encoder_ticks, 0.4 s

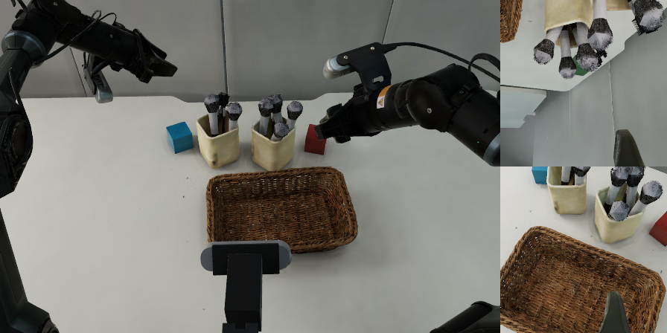R joints 29 66 -62 -2 46 0, 299 -159 331, 60 33 -73, 46 -89 -2, 50. L joints -2 112 -106 -46 65 -108, 480 143 311, 35 -68 -65, 90 44 2, 40. Camera -240 -1 834, 66 -2 -75, -3 -100 0
2380,2802,1343,2026,2567,2052,50,2022,3323,841,1523,2791,822,40

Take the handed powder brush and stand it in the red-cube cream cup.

2321,2714,1423,2162,2517,1878,50,2022,3323,841,1523,2791,822,40
